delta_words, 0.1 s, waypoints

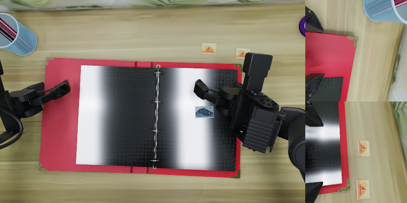R 151 706 91, -18 88 44, 97 22 -5, 102. L -302 689 87, 25 86 45, 96 -29 3, 81. Camera 720, -4 100 6, 100 4 0

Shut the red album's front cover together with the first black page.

R left 9 up 2 near 1 ccw 1 tipleft 1 close 2 L right 8 up 5 near 2 cw 1 tipright 3 close 2
